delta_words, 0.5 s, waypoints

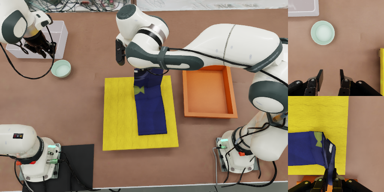R 11 822 503, 17 99 2, -8 -1 100, 12. L -449 786 542, -1 100 0, 100 1 -5, 36. Camera 1099, 1 92 39, 100 -1 0

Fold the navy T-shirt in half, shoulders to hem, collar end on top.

R right 12 up 16 near 89 tipaway 3 cw 2 close 12 L right 0 open 1
